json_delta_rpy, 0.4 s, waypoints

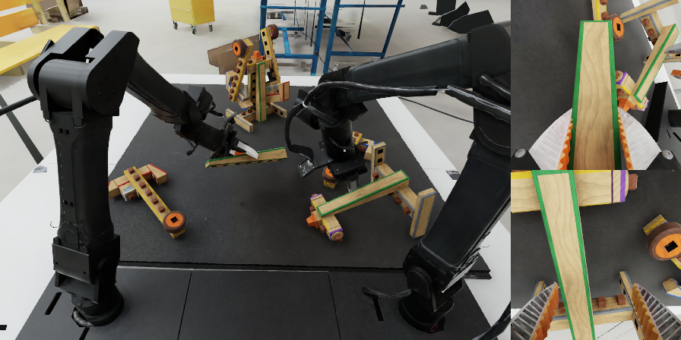R 267 -198 135, 18 -36 -92, 97 21 11, 59. L 361 30 118, 0 -87 -49, -51 -42 75, 31. Camera -218 11 557, 77 0 -64, 1 -100 1

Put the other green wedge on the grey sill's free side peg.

{"right": {"position": {"x": -10.8, "y": -27.9, "z": -11.0}, "rotation": {"roll": -8.5, "pitch": 4.2, "yaw": 1.3}}, "left": {"rotation": {"roll": 0.0, "pitch": 0.1, "yaw": 0.1}, "grip": 0.21}}
